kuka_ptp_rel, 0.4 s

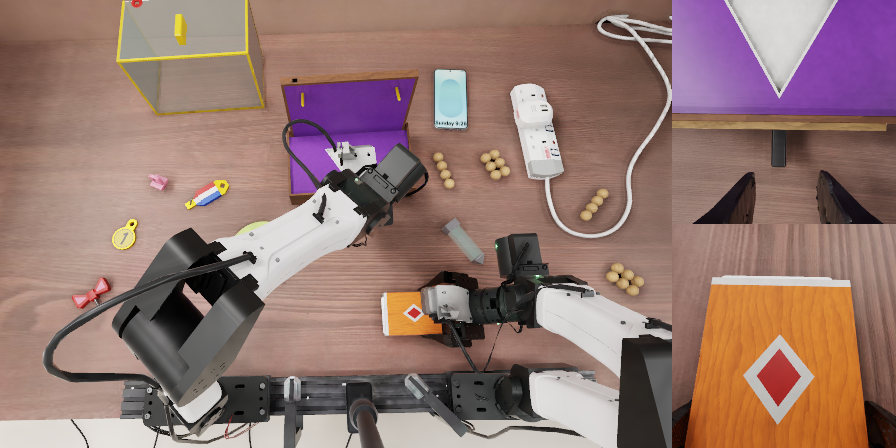R joints 2 81 16 -23 -46 -90, 137 -125 19, 0 71 -70, 100 1 0, 74. L joints -46 110 73 -36 -17 -46, 328 -4 73, 40 1 -91, 6 -100 1, 30. Camera 63 33 785, 30 0 -95, -1 -100 -1

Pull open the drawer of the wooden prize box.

R: GRIP(67.6)
L: PTP_REL {A1 0.16, A2 0.45, A3 -0.17, A4 0.78, A5 0.19, A6 0.09}
L: GRIP(29.9)
